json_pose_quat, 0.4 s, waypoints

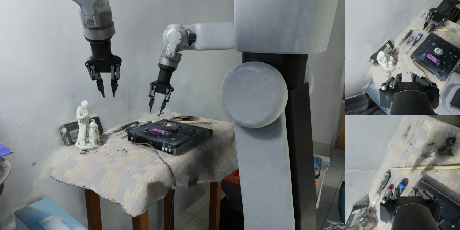R 477 -100 62, 20 16 -97, -81 -52 -25, 35. L 399 182 190, 27 -32 -91, -76 -65 0, 28. Camera -238 682 352, 60 -75 -27, -78 -63 0
{"right": {"position": [0.477, -0.100, 0.062], "rotation": [0.120, -0.871, 0.474, -0.048], "gripper": 0.035}, "left": {"position": [0.399, 0.182, 0.190], "rotation": [0.090, 0.886, -0.410, 0.195], "gripper": 0.028}}

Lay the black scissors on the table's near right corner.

{"right": {"position": [0.470, -0.138, 0.064], "rotation": [0.113, -0.954, 0.267, -0.074]}, "left": {"rotation": [0.090, 0.886, -0.410, 0.196]}}
